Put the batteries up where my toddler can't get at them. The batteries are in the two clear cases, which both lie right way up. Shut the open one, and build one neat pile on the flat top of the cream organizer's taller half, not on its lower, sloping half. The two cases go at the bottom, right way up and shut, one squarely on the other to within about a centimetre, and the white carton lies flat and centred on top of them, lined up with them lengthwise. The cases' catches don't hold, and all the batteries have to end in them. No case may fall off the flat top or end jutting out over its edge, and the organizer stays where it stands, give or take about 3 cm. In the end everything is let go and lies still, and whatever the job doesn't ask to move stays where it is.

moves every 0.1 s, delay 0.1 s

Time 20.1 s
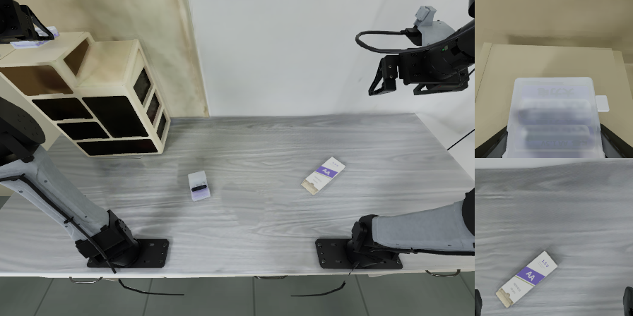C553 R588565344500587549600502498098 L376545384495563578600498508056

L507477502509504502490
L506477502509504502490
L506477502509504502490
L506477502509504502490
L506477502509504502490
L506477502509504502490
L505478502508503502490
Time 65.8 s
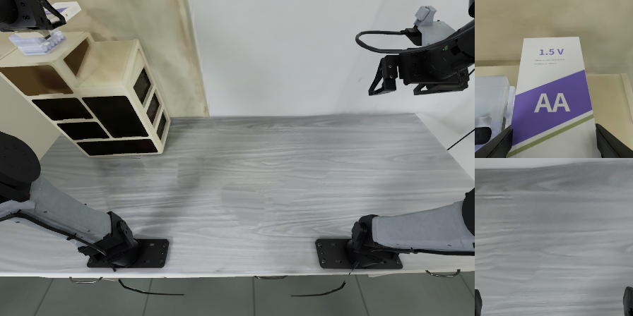C553 R588565344500587549600502498098 L395535378500549587600500501052

L476484499
L483489497500500499500
L490493496
L494493496499502499500
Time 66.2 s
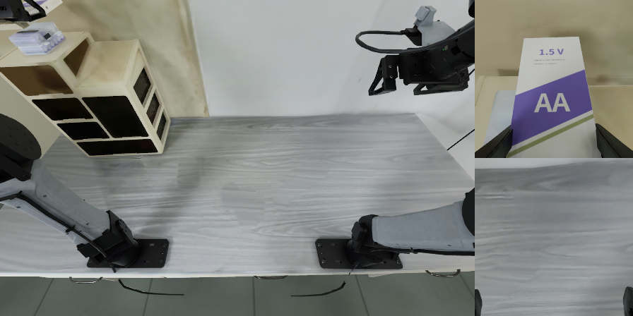C553 R588565344500587549600502498098 L385532380497549587600500503052

L492491495
L493492495500500499500
L497495494
L502496494
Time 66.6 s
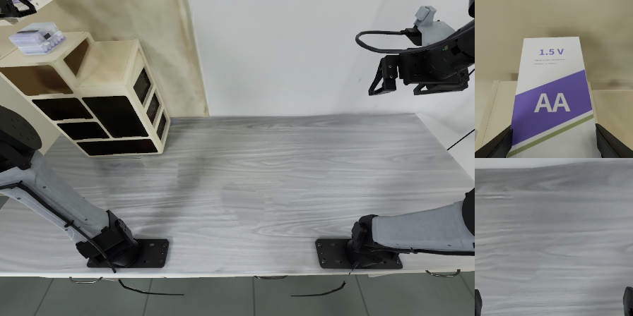C553 R588565344500587549600502498098 L380530381496549587600501504052

L502495494
L501494494
L499493495
L499494495
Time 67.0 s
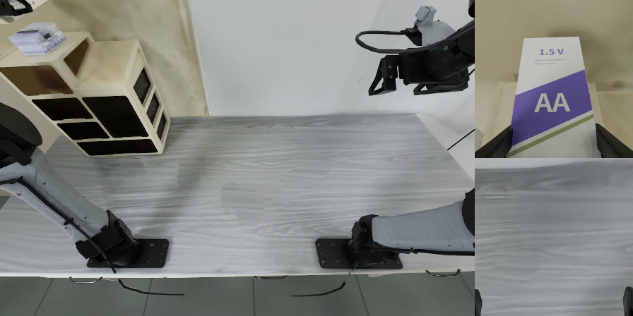C553 R588565344500587549600502498098 L378529381496548587600500504052

L501497495499501498500
L505499494
L507499493
L507497493
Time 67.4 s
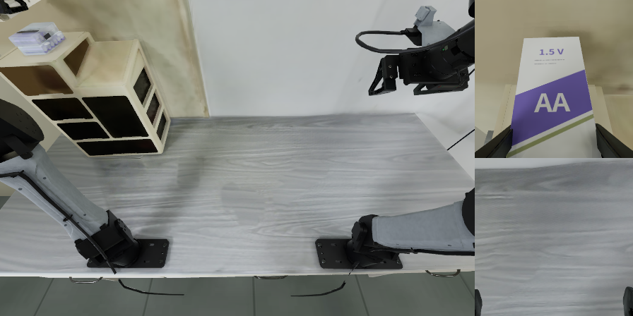C553 R588565344500587549600502498098 L376529382496549587600500505052

L507496493
L507497493
L507498494
L507497494
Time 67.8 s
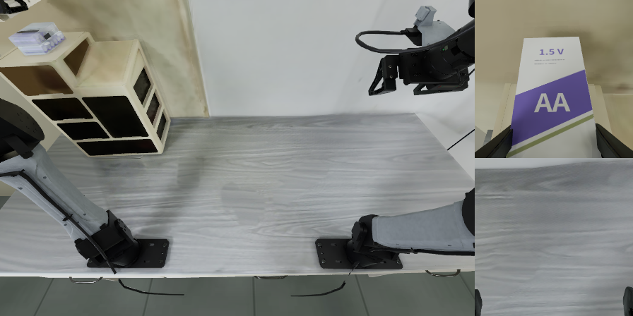C553 R588565344500587549600502498098 L376529382496549587600500505052

L507495493
L507495493
L507495493
L507495493
L507495493
L507495493
L507495493
L507495493
L507495493
L507495493
L507495493
L507495493
L507495493
L507495493
L507494493
L507494493
L507494493
L507494493
L507501493
L508508493499500499500
L508509492
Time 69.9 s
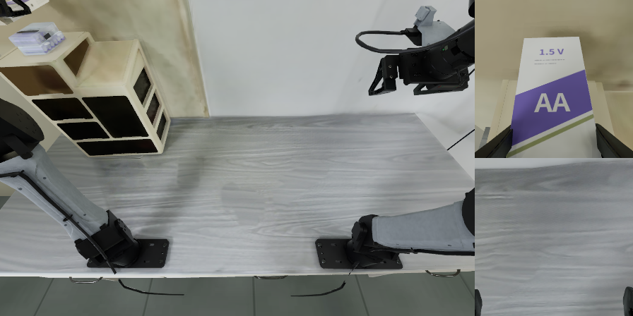C553 R588565344500587549600502498098 L376533382497552585600497505052

L508496492503500503500
L508490492504500504500
L508493493503500504500
L506495493502499503500
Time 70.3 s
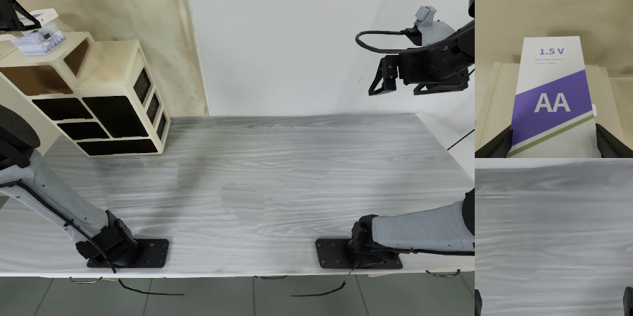C553 R588565344500587549600502498098 L376538382498554584600497505052

L506498493502499502500
L507500493
L507502493
L507503493
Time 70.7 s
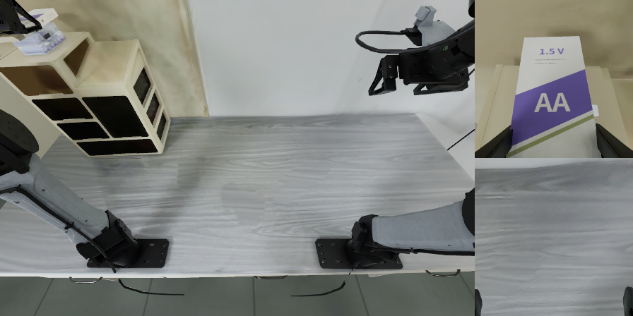C553 R588565344500587549600502498098 L376538382496551586600499505052

L507503493
L507503493
L507503493497499499500
L507503493497499499500
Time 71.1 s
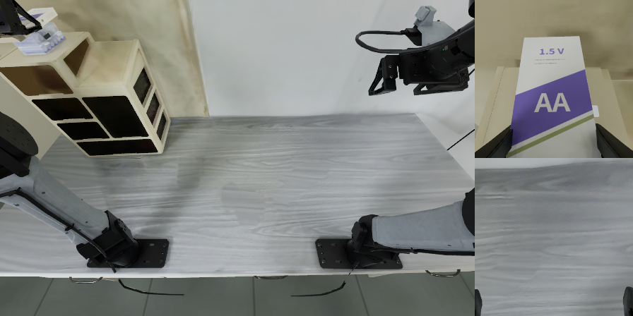C553 R588565344500587549600502498098 L376538382495550587600500505052

L507503493497499499500
L507503493497500499500
L507503493497500498500
L507503493497500498500
L507503493497500498500
L507503493497500498500
L507503493497500498500
L507503493497500498500
L506503493497500498500
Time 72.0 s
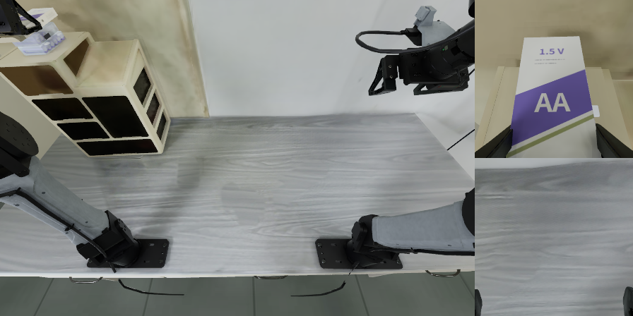C553 R588565344500587549600502498098 L376538381495550586600501506052

L506503494
L505502495
L504502496
L504502497
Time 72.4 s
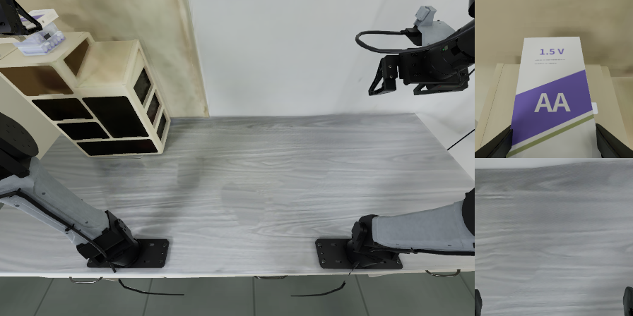C553 R588565344500587549600502498098 L377538381495551586600501506052

L504502497
L504502497
L504502496
L504502496
L503502497
L503502497
L503502498
L503502498
L503502498499500499540
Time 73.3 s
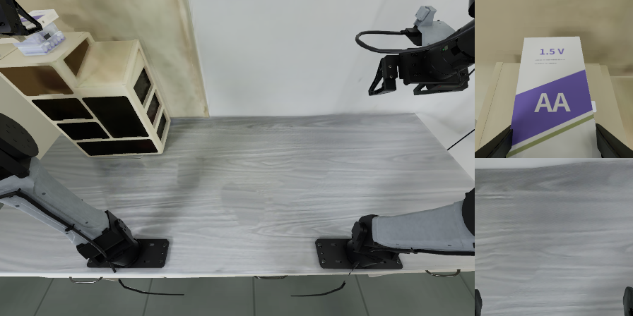C553 R588565344500587549600502498098 L377538380495551586600500506052

L503502498499500499540
L501501498500500499527
L499495501503500501506
L498491502504500502500
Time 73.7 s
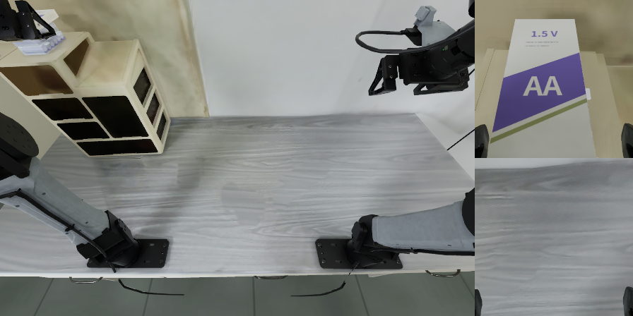C553 R588565344500587549600502498098 L378542379497555583600498506094

L498488502505500502500
L498486502505500503500
L497486502506500503500
L498475500506500503500
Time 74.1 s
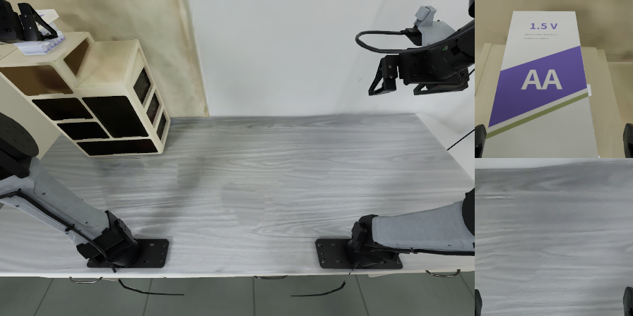C553 R588565344500587549600502498098 L378543379497556583600497506096

L499463498507500503500
L501456486508497504500
L502462476506495503500
L503479465503492500500
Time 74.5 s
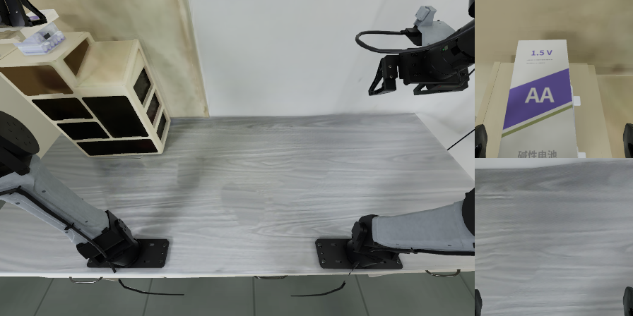C553 R588565344500587549600502498098 L380534377495553585600499506096

L501481460503490500500
L501481459505490502500
L499482474506493502500
L497486481505494502500
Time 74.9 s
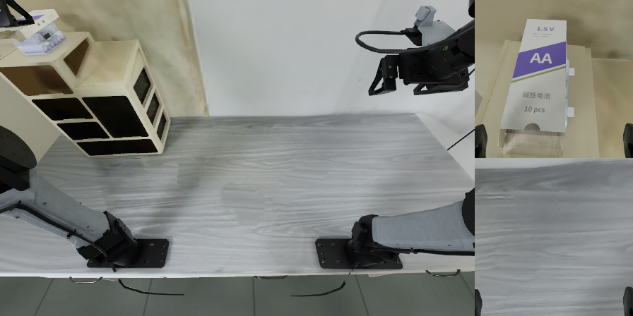C553 R588565344500587549600502498098 L382531364489554584599498514096

L494489487504494502500
L493493487503494501500
L495491486504495502500
L496488487505495502500
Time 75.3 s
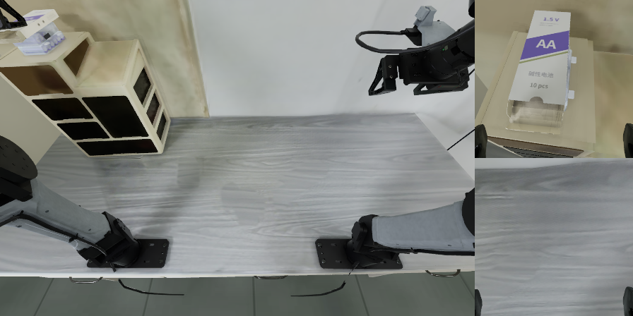C553 R588565344500587549600502498098 L383531359486554583598498518096

L496487492505497503500
L495487494505497503500
L495489495504497502500
L495490493504497502500
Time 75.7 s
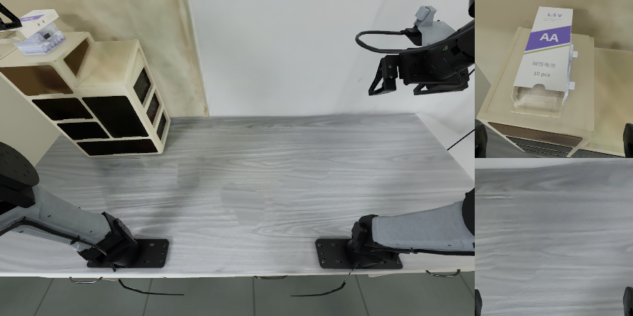C553 R588565344500587549600502498098 L383530355484554583598498520096

L496489492505496503500
L496489493505497503500
L496488496505497503500
L494487500505498503500
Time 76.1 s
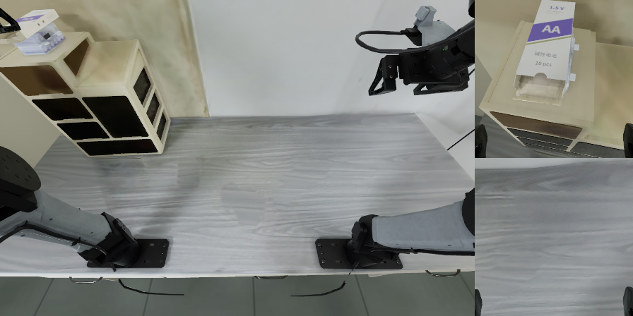C553 R588565344500587549600502498098 L384530353483555582598498522096

L493489502505498503500
L493489502505498503500
L493489502505498503500
L493488502505498503500
L493488502505499503500
L494488502505499503500
L494488502505499503500
L494488503505499503500
L494488503506499503500
L494488503506499503500
L494488503506499503500
L494486503506499503500
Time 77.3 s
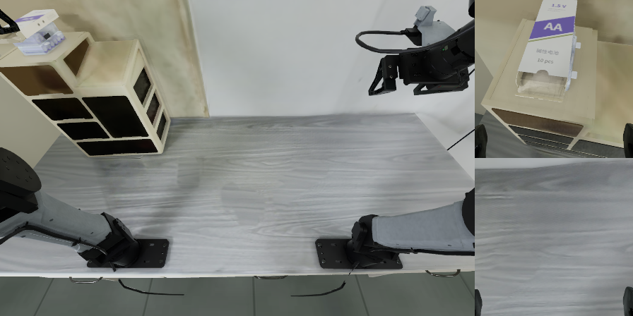C553 R588565344500587549600502498098 L384531352482555581597498523096

L494486503506499503500
L495486503506499503500
L496486503506500503500
L496486503506500503500
L496486504506500503500
L497486504506500503500
L497486504506500503500
L497486504506500504500
L497486504506500504500
L497486504506500504500
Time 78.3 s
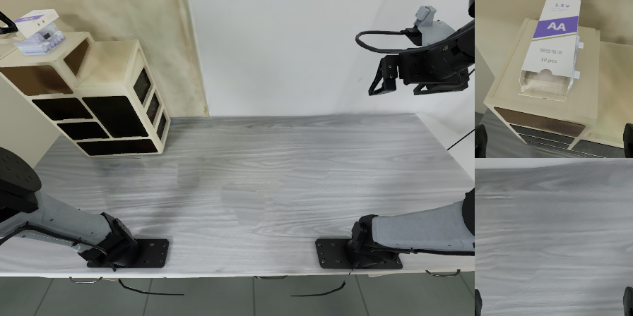C553 R588565344500587549600502498098 L383531352481555581597498524096

L497487504505500503500
L496488504505500503500
L497489504505500503500
L497489504504500503500
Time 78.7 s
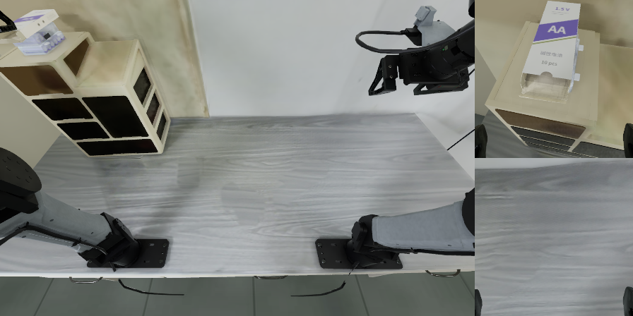C553 R588565344500587549600502498098 L383530352481554582597498524096

L497490503504500503500
L498491503504500502500
L498491503504500502500
L498491503504500502500
L498491503504500502500
L498491503504500502500
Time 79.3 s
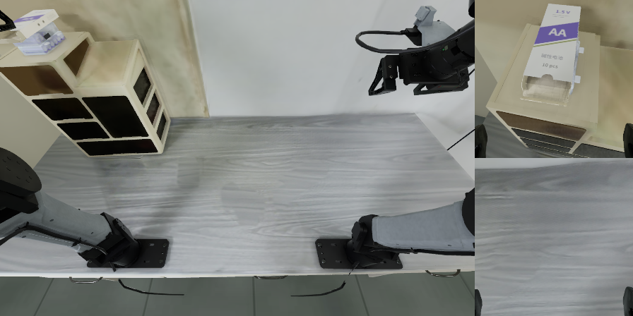C553 R588565344500587549600502498098 L383529352480553582597498524096

L498492502503501502500
L499494502502501502500
L499494501
L499494501
